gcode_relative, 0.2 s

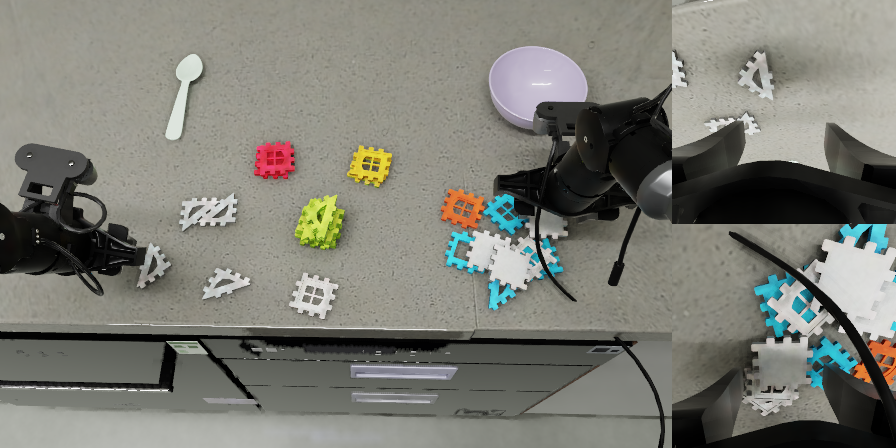R 358 -254 46, 17 4 -99, 8 100 5, 66. L 288 299 90, 43 -13 -89, 19 98 -5, 62. Camera 4 -5 715, 45 4 -89, 2 -100 -3

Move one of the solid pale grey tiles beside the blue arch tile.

T1 G91 G1 X0.1 Y-0.1 Z-4.5 A0.0 B0.0 C0.0 S66.2
T2 G91 G1 X0.0 Y0.0 Z0.0 A0.0 B0.0 C0.0 S62.3
